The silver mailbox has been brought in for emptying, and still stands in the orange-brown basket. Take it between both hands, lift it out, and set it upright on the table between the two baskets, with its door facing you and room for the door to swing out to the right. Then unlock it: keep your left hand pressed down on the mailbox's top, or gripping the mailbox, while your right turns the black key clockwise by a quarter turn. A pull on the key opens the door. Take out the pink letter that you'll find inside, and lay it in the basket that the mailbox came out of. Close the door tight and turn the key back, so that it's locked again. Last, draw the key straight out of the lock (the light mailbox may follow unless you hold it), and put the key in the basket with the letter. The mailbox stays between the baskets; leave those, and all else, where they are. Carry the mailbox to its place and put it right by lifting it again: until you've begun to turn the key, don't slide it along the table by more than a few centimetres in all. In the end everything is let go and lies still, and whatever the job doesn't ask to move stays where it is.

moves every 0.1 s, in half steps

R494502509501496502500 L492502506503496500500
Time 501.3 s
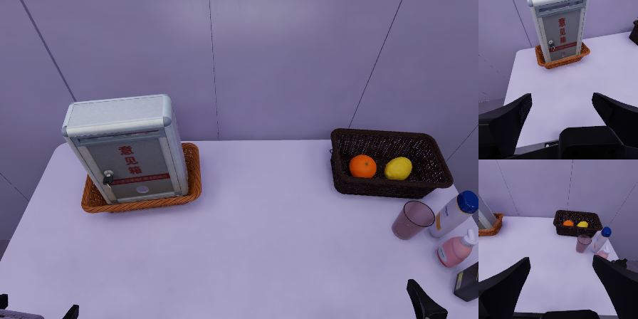C551 R574611285496547588600496506100 L425622280502559580599512488100

R489504518501492502500 L484504512506490501500
R468508548502480503500 L466506527512480503500
R448512575502470506500 L451506541520470508500
R414516617499458508500 L436500554530462510500
R388518645495452511500 L429494559537458513500
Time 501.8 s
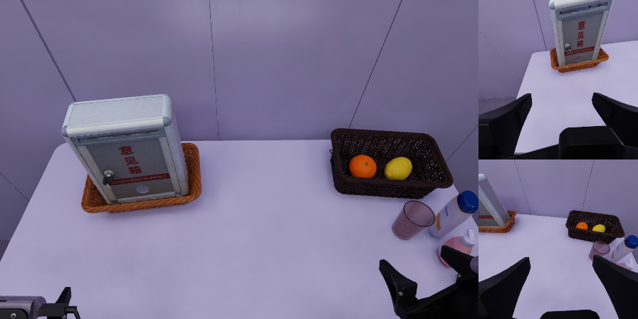C551 R565615298479550584597500524100 L417625286485551585598516507100

R367516661497456510500 L435484570540464518500
R357514661501462509500 L441478575539472523500
R313510668514464509500 L458476612534492523500
R363496621517478507500 L478480592523502515500
R332496627524476512500 L489478614524512512500
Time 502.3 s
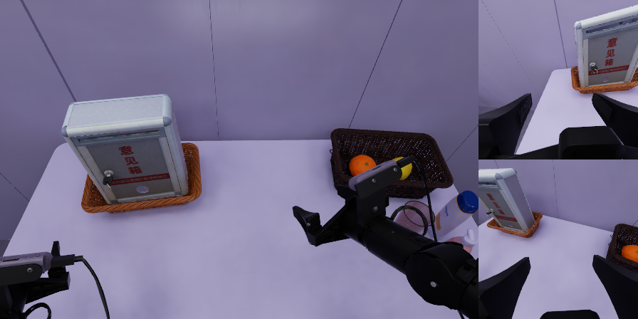C551 R534621327456550574587505548100 L407623304468530590594525524100

R391492584519486509500 L492482585517510510500
R386490568520484510500 L501486586514518502500
R394492552519486509500 L509488585513526493500
R380492553523486511500 L525492588508538480500
R377492552524488512500 L540486589509548471500
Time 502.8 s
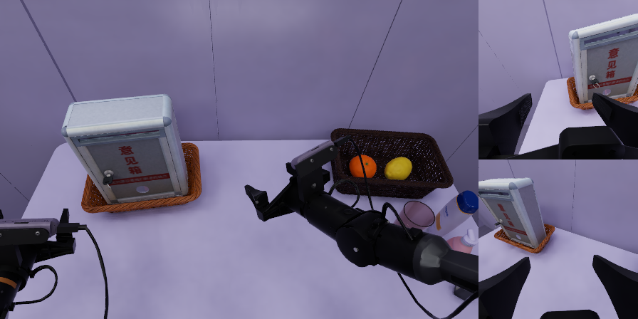C551 R511624341446541574582505557100 L406623321481526595597523513100

R368492546528488514500 L547486582505550466500
R361490544530488518500 L542488575503548463500
R354490537532490521500 L535490569500546463500
R352490531534490523500 L530492562497546462500
R359488521534492523500 L522494551495540466500
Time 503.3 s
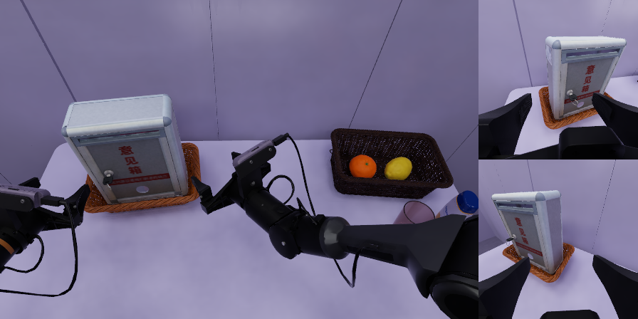C551 R482626349437521574576503564100 L413622336518527595598498482100

R369488514532492524500 L516494543496536471500
R399484507527494520500 L512496531498526477500
R428484503522496516500 L509496523499520481500
R461484501514500509500 L505496514499512488500
R481484501509500506500 L503494508501506494500
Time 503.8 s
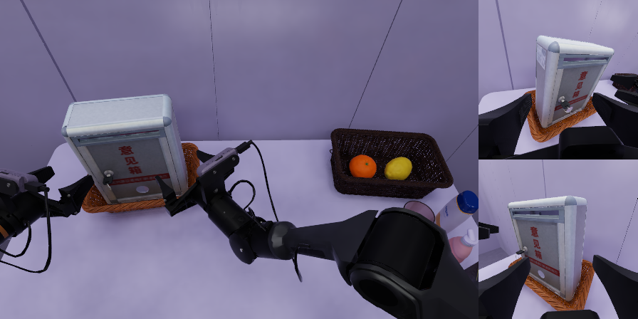C551 R466627350432506574574502568100 L415622341536525590593485467100

R493484500507502503500 L501496504
R496484501507500503500 L501496504
R496486501507500503500 L501496504
R494486499 L500496503
R494488499 L498496504
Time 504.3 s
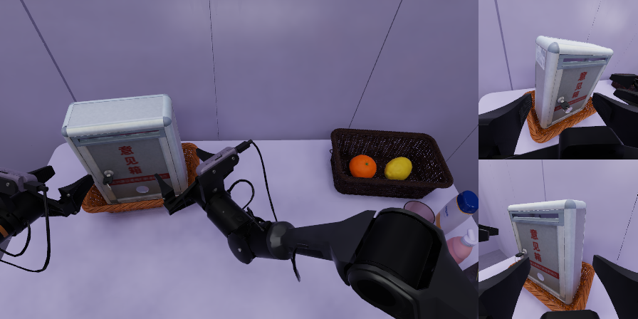C551 R466626350433504574574501567100 L415622341536525590593484467100

R496492498 L500498503
R499496498
hold
hold
R492496513 L500498517
R486492525 L503498532500502500500
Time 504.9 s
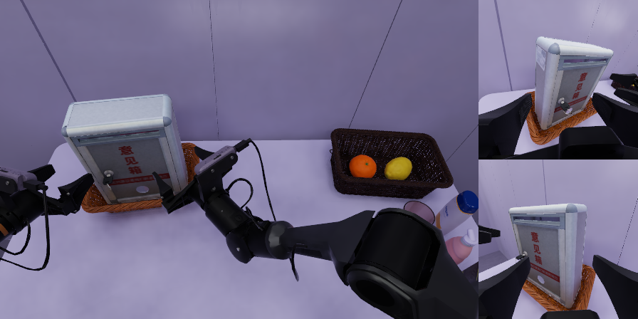C551 R464624351433502574574501567100 L415621342537524590593484466100

R473488552 L507496561500506500500
R466488572498496497500 L509498585497506500500
R462494570496496495500 L516500583
R461498555494496495500 L522500571497502500500
R468506531495498496500 L525502544
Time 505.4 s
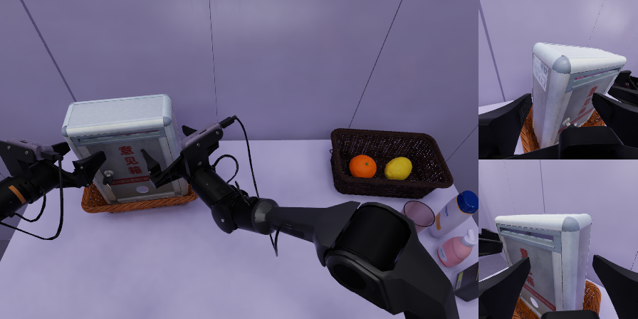C551 R457620363432501573573501568100 L419621356542524588591484461100

R473510510495498496500 L524502522
R470512490496496495500 L529502506498502501500
R462512475496492495500 L536502499498506501500
R456510460498488494500 L543502494501512502500
R447512447500484493500 L553500488501516502500
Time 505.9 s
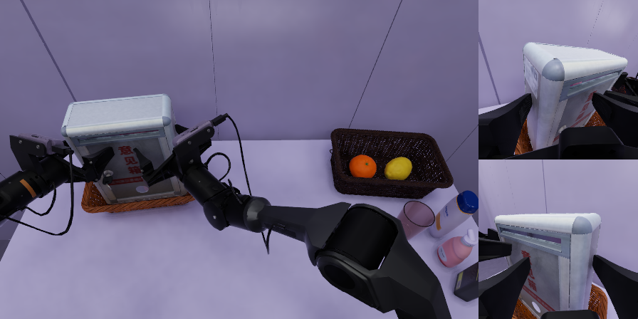C551 R453621363431501573573501569100 L422621358542524587590483461100

R439512436499482491500 L563500484501520502500
R428514424500478490500 L572498480502524499500
R430494425503478493500 L571490483504524499500
R432476426506478498500 L570482484507524500500
R434444427511480502500 L570464484512524499500
R436412428516480508500 L571448486516524498500
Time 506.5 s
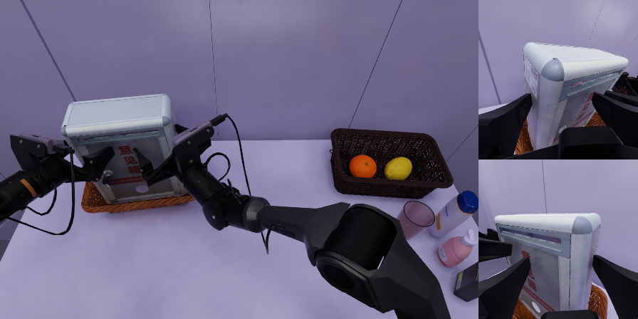C551 R453620363432501573573501568100 L422621359542524588591483462100

R437386427516480508500 L573422484516524498500
R443358428517482510500 L573396482519526499500
R447334427517482510500 L576364479519528499500
R452322431517484507500 L582342477522532499500
R453326432516484505500 L584338473520532500500
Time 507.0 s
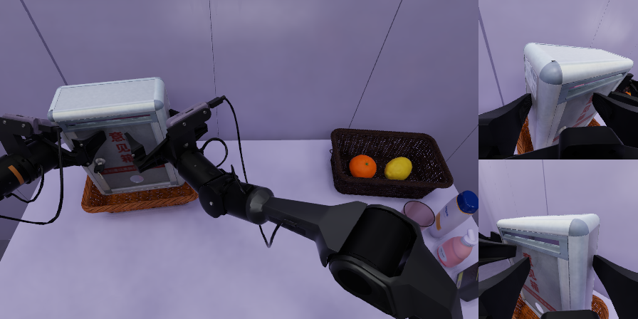C551 R452606363431500572572503569100 L420608360539524589592482464100

R455338431514486502500 L585344471517532500500
R455364431511484502500 L585366468516532501500
R454386430510484500500 L585382468514532499500
R454416430509484499500 L585412468514532499500
R452436431509484499500 L585432468516532501500
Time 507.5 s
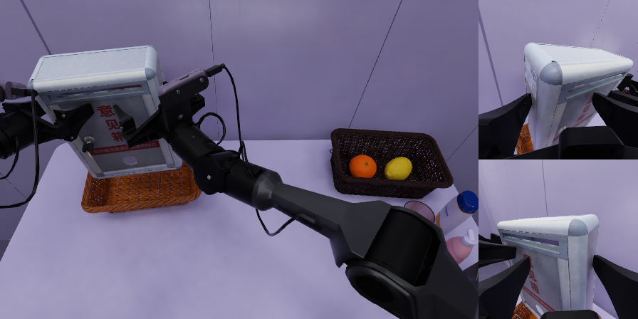C551 R452591363432499573573502568100 L420593360540523589591481464100

R452448431509482499500 L584444469516532501500
R452452431510482500500 L584446469517532503500
R452452431508482501500 L585446471517532503500
R452452431510482500500 L585446471518532501500
R452452431510482500500 L584444469518532501500
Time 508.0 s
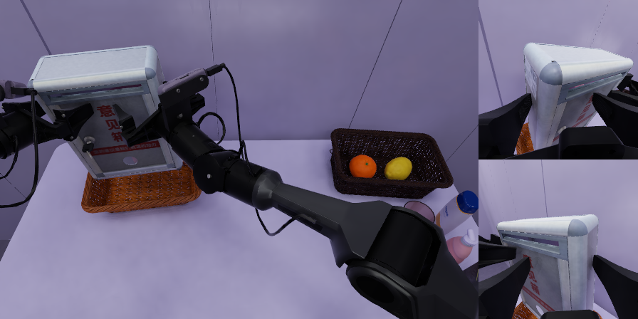C551 R452591363432499573573503568100 L420593360540524589591481464100

R452452431510482500500 L584444469518532501500
R463452435510484500500 L594444473518532501500
R474450440512486499500 L607444477518534501500
R502450452512488499500 L635442486518536501500
R526448461514492499500 L659440494519540499500
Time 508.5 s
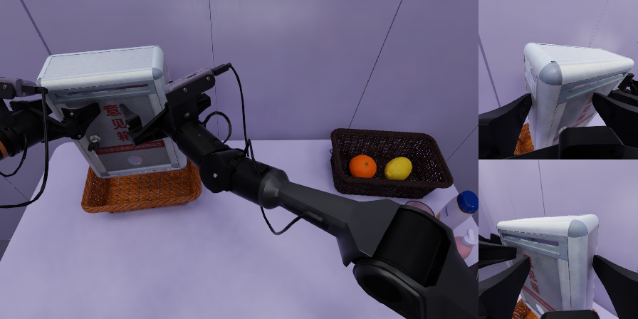C551 R456591364433500574574504567100 L425593361540525588591482463100

R552444472516494501500 L686438501519544499500
R566442479518496501500 L703438504519546496500
R573442482520496503500 L711440505519546496500
R573442484520496503500 L714438503518544494500
R570440484520494503500 L715438500518544494500
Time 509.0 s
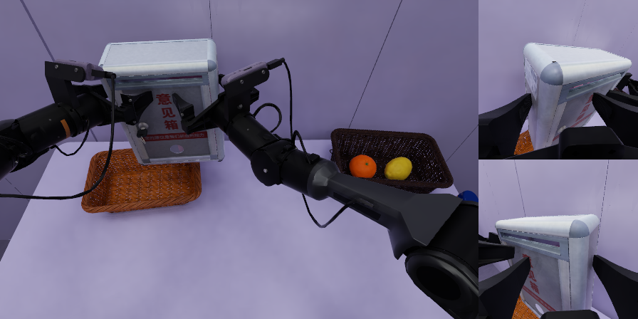C551 R481591372439500579579503561100 L449593371548524584587482455100

R568438485521494505500 L715436497518544494500
R565436485522494504500 L716434491520546493500
R562436487522494504500 L715432487520546493500
R557436486524492502500 L716434481517546493500
R552436487525490504500 L714434475517546493500
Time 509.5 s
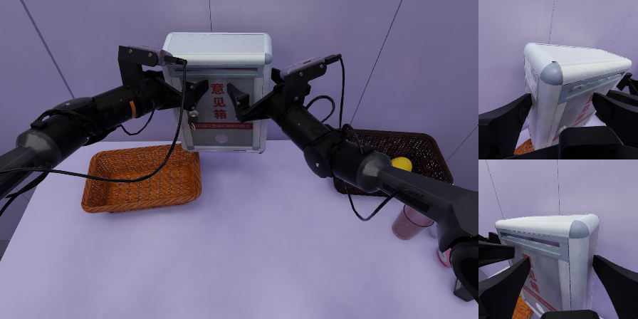C551 R507592380447501585585503553100 L476593381556524579583482447100

R533450484527488503500 L699448467517544493500
R515464479526484501500 L685460459517542493500
R486488473524482502500 L658478452519538491500
R465506469524478502500 L637492447523536491500
R444520467526476501500 L619502446526532491500
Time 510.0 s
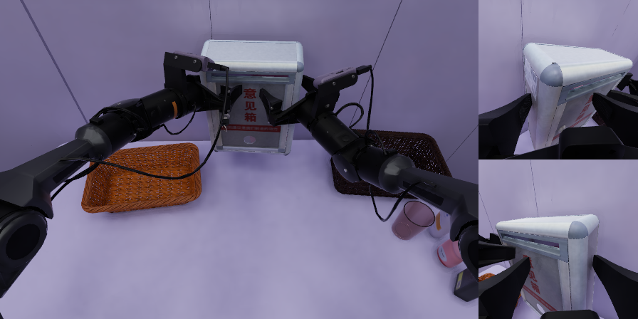C551 R522601384450500587587503550100 L491603387559524577580482443100

R435526465526476501500 L610506445526530491500
R433520465527476500500 L608496441527532490500
R433508465527476500500 L607484440529532489500
R430484464528476502500 L604464439528532487500
R428468466528478502500 L603448440529532486500
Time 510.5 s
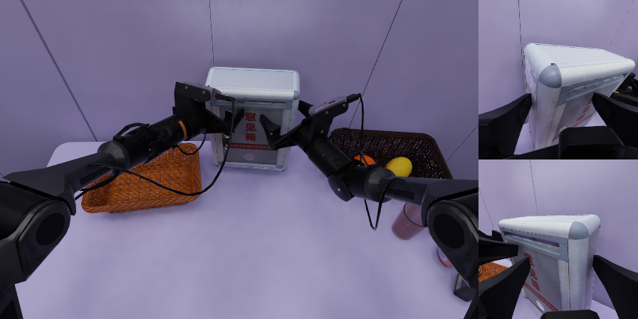C551 R523618384449502586586502551100 L492619388558526577581482445100

R425452465527478503500 L603432440529532486500
R425444465527478503500 L603424440531532488500
R424460464521478502500 L600442440524532492500
R424480464516476498500 L600462440518532494500
R434496467509480496500 L587480447513528498500
